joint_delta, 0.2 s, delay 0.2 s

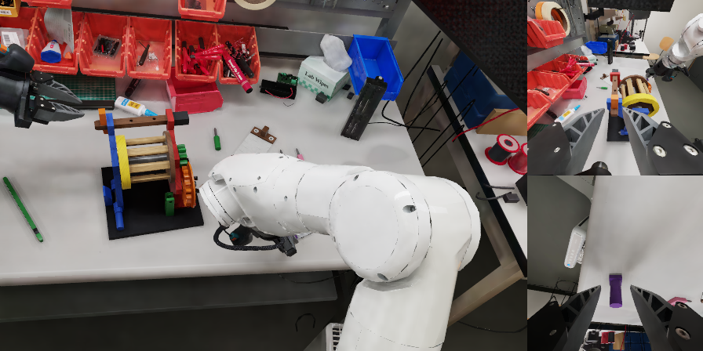R joints 50 -86 -65 -104 45 29 49, 455 -209 48, 25 -45 -86, 87 49 0, 43. L joints -31 -45 54 -48 -97 -2 -80, 565 220 225, 23 -83 -50, -96 -28 3, 26. Camera -15 -8 858, 60 -15 -79, 0 -98 18

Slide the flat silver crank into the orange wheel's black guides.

R480492494498495515481499 L500500500500500500500499
